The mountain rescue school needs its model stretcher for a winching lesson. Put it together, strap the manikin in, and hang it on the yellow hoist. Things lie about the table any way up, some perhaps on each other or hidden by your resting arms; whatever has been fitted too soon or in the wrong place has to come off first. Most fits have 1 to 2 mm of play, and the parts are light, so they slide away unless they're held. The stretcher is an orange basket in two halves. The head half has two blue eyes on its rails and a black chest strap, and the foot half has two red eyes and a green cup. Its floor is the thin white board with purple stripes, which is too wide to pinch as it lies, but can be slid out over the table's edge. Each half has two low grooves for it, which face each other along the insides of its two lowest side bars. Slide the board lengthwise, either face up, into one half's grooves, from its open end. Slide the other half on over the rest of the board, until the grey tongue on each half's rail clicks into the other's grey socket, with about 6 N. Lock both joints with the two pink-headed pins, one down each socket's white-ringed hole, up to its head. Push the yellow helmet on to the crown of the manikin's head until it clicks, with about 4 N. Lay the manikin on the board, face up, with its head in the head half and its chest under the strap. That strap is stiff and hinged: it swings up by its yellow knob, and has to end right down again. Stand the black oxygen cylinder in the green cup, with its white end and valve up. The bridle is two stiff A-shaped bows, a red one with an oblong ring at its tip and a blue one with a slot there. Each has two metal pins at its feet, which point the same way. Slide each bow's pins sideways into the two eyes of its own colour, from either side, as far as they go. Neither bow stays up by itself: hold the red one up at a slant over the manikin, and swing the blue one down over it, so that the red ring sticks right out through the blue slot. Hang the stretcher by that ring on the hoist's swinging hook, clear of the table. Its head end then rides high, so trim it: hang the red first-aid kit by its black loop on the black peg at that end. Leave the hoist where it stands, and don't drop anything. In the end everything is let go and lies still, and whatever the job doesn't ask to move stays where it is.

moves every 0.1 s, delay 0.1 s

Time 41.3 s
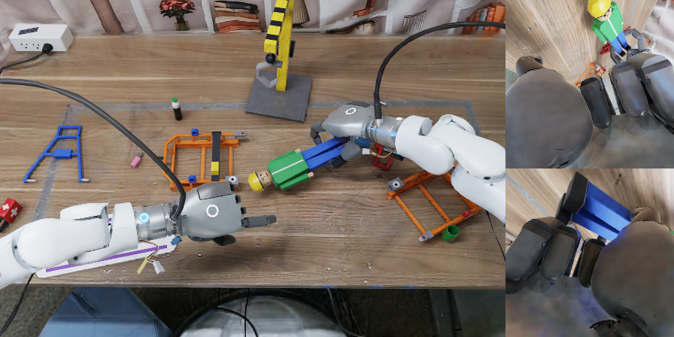C559 R540700387485599502535507407042e612639280 L493688338536587533581453536070e384618261

R507519519494522507490 L463516502487481489500
R506518518495521507490 L463517501486481489500
R503523511496513505490 L463515503486481490500
R501527504498505502490 L463515503486481491500
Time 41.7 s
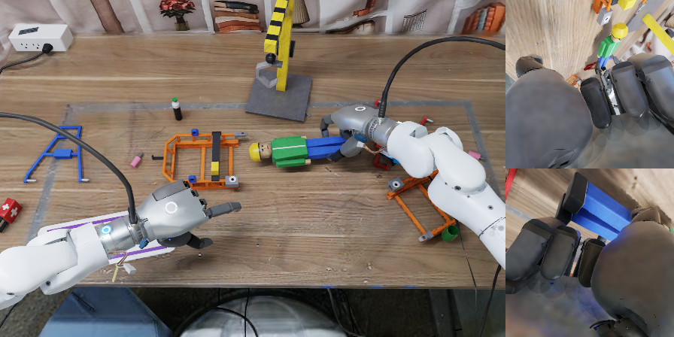C559 R543707395476597500507502400042e606646279 L479691340543586529558449564070e382613254

R501524500 L464515503487481492500
R499518499 L464515502487481492500e499496483
R499511500 L465514501486481492500
R499508500 L465515500485480492500
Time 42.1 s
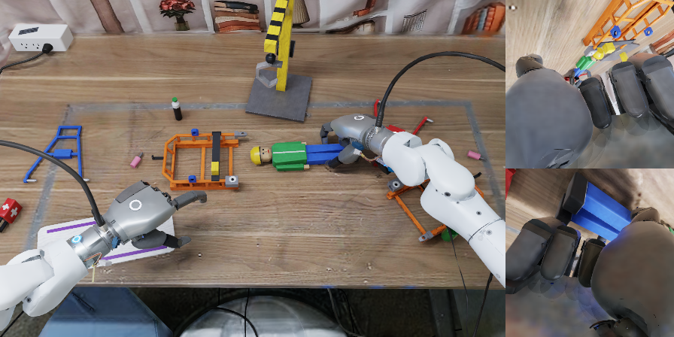C559 R543715395475597500504501400042e603648279 L466694343547584526531456584070e381610250

R499504500 L466515500485480493500
R499503500 L465515500485480493500
L466514500485480494500
L466514500485481494500e501504476
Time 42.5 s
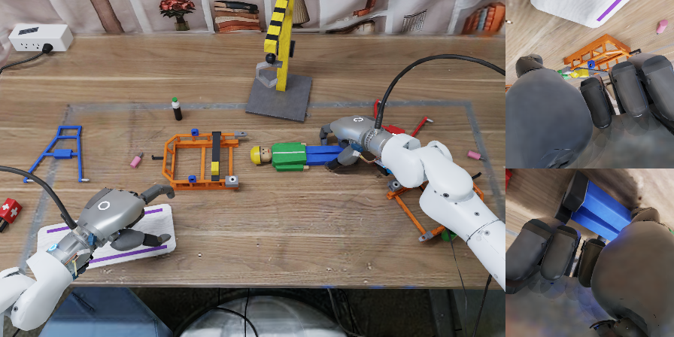C559 R543716395475597500504501400042e603648280 L452698345550583524500472596070e381608244

L467512500485481494500e502513468
L464510503486479493500
L466507506486478494500
L467507506486479494500e506519476
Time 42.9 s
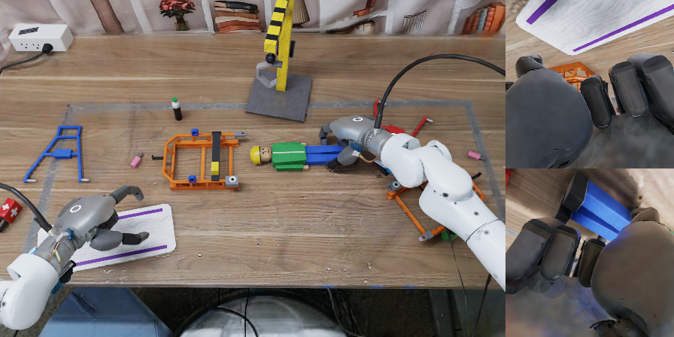C559 R543716396475597500504501400042e602648280 L438702347551584521471494596070e382611235

L469505506486480495500e508522478
L468503509487479495500
L473500511490482496500
L477501509491485496500
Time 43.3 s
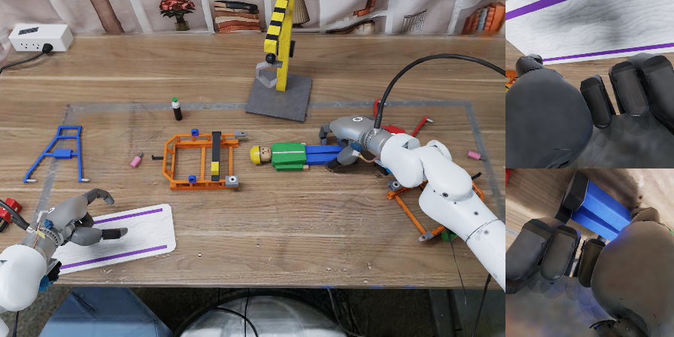C559 R543716396475597500504501400042e602648280 L425706348551584518446515583070e384617230

L484501507493489497500
L489499506496492498500e504512501
L496499503498496499500e504510498
hold
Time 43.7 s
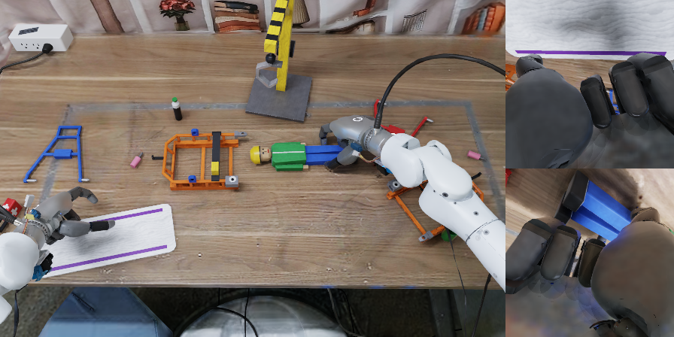C559 R543716396475597500504501400042e602648280 L419706350550584518435523572070e385619231

hold
hold
L501502499
hold
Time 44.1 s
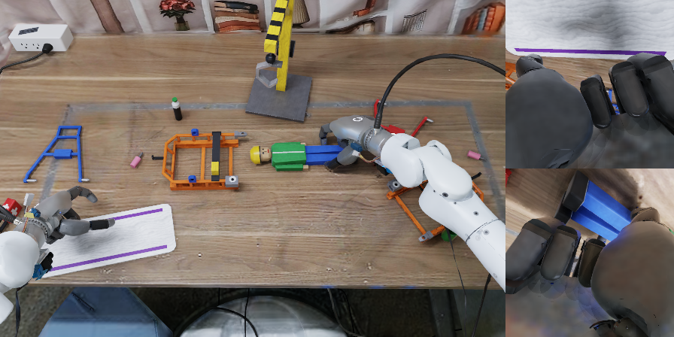C559 R543716396475597500504501400042e602648280 L419706350551584518435524572070e385620231

hold
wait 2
R500501499500500500521
R500501499500500500521
R500501499500500500518
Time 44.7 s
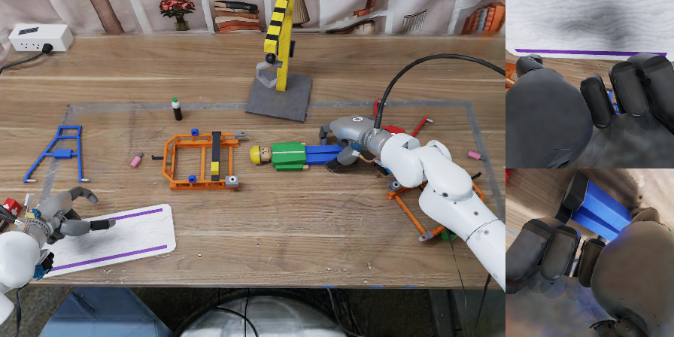C559 R543717395475597500504501400048e602648280 L419706350551584518435524572070e385621231

hold
R500498501
R500498501
R500498501
R505484501 L494509496
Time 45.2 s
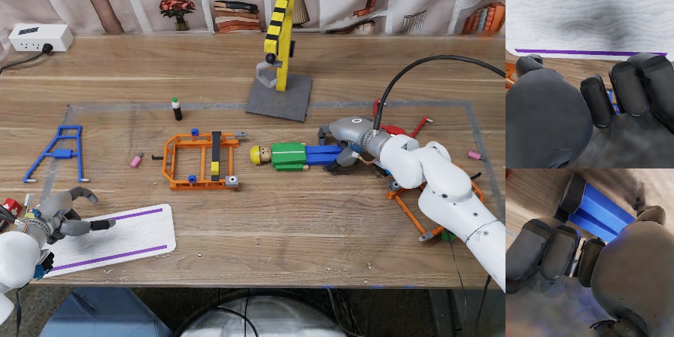C559 R543717395475597500504501400057e603648280 L419706350551584518435524572070e385621231

R509471500 L489517493
R508475502 L490516493
R512477500501499499500 L493512494
R516475494500498498500 L495510497
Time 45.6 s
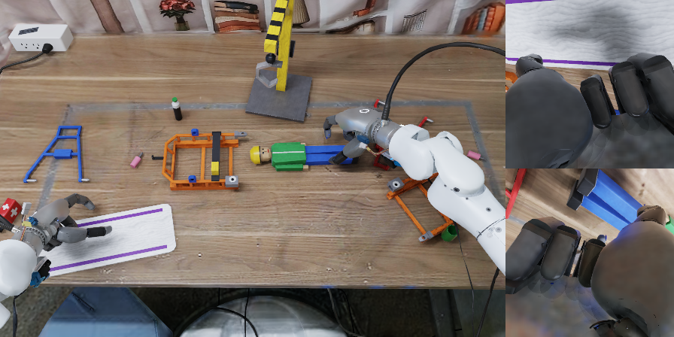C559 R545709395475597500504501400057e606646279 L416711349551584518435524572070e386621230

R521469496501498497500 L494513496
R521469495501497498500 L496511497
R523471494501496498500 L499508499
R526471494501496496500 L500506501
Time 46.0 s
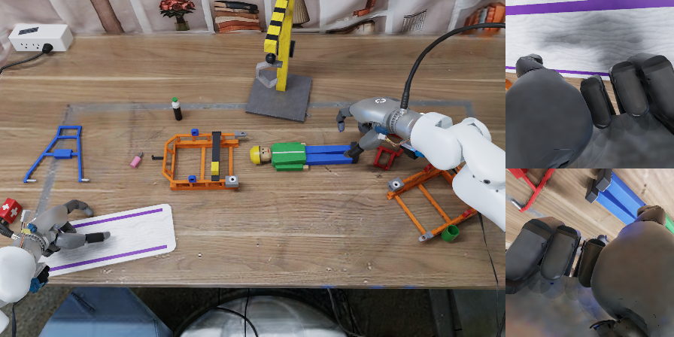C559 R552698393478597499508501400057e612641277 L414715347551584518434524572070e386622229

R517481496501498497500 L500504501
R500500500500500500500 L500500500
R500500500500500500500 L500500500
R502498499
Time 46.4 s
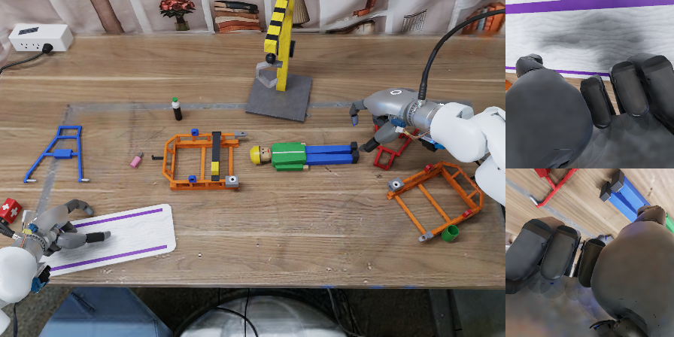C559 R557693392480598500510502401057e616637275 L414715348551584518434524572070e386623230

R504495501
hold
hold
hold
R514501495500497498473 L501501498
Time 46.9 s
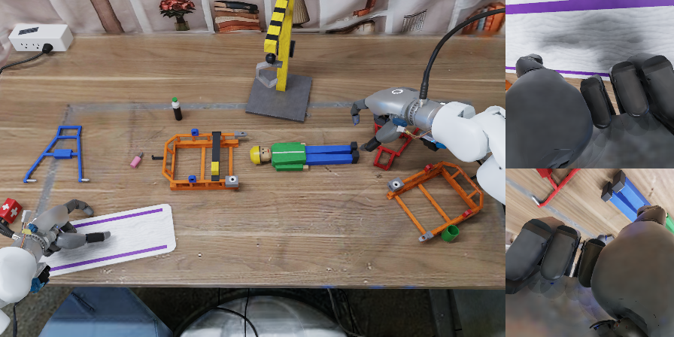C559 R558692392481598501510503401057e617637275 L414715348551584518434524572070e386623230

R528502491500495497473 L501502497
R539502492501496495492 L501503496
R539502491501496495500 L502503490
R538503489501495496500 L503502485
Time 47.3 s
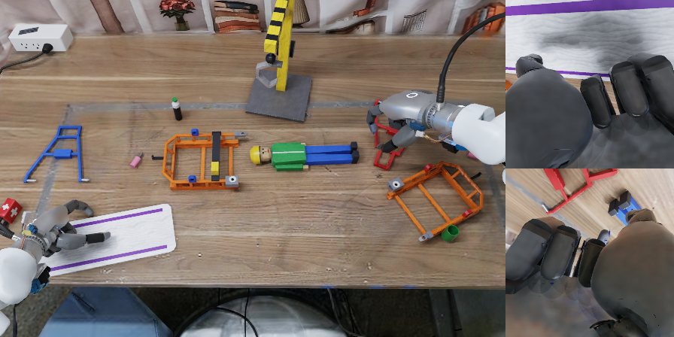C559 R568692389485599500517503401030e621632273 L414715347551584519434524572070e386622229

R538503490500495496500 L504502482
R538503490500495495500 L504503482
R538502491501495495500 L504504481
R538501491501496496500 L504504481
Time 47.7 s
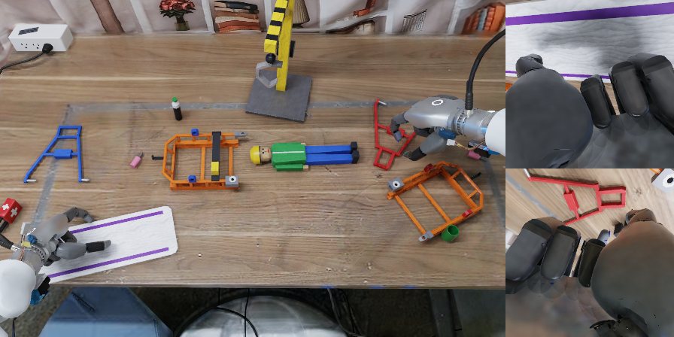C559 R581693385490600500525503403030e625626271 L415715342550584519434523572071e386621225

R538503490500496496500 L504504480
R538503490501495495500 L504505479
R537501491501495495500 L504505479
R537500491501495496500 L504505479
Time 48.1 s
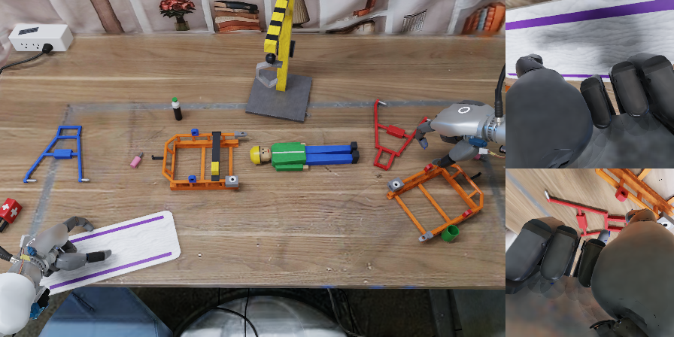C559 R595694381496600501533502405030e627621270 L417715337550584519435523572071e387620220

R537501492501495496500e500497504 L504506479
R535501493500496496500e499499505 L503506479
R521497498 L502506484
R517496499502498499500 L501506489
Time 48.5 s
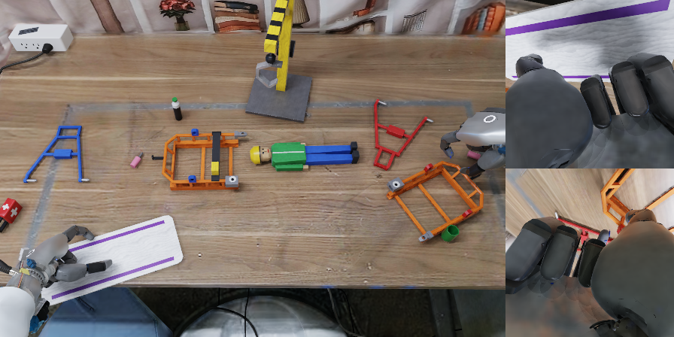C559 R608696377502600501539500408030e628619271 L418714332550584520435522572071e388618216

R517498497502497498500 L501506492
R518499496 L501506493
R514498498500499499500 L501506493
R512499499e497503505 L501506493
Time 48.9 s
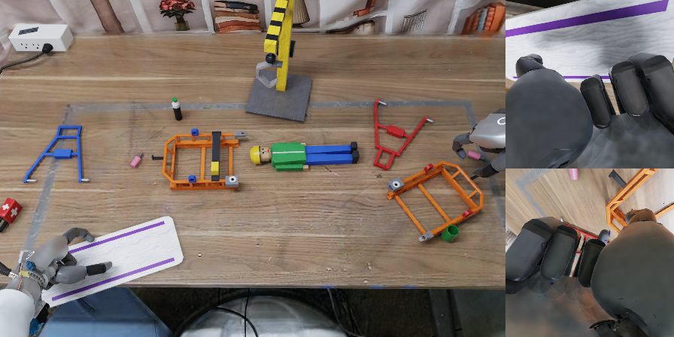C559 R615695376504600502542501409030e628618272 L418714331550584520435522572071e388618216

R509498500501499499500e497504504 L501506493
R507497501 L501506493
R507498499501499500500 L501506493
R508500498500499499500 L501506493
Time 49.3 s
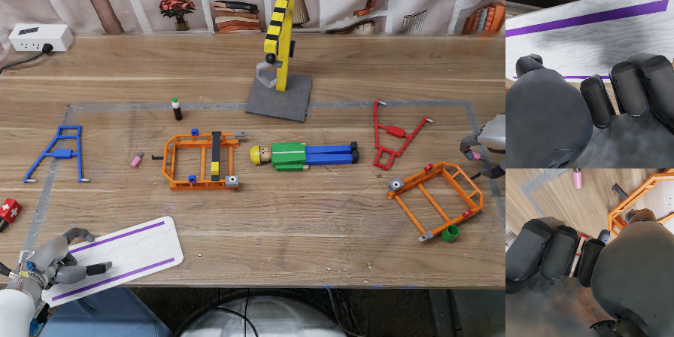C559 R618695375505600503544500410030e628619273 L418714331550584520435522572071e388618215

R506499500 L501506493
R504499501 L501506493
R502499501 L501506493
L501506493
